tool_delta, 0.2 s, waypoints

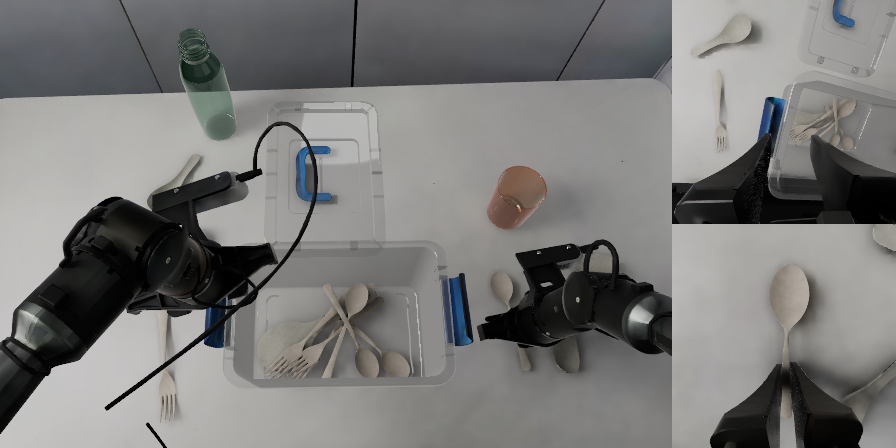R 263 815 190, -10 99 8, 98 8 18, 7. L -135 643 198, 12 98 13, 94 -15 31, 36. Camera 834, 0 92 40, 100 0 0

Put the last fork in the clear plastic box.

R513472403499501501493 L508405516497483511501
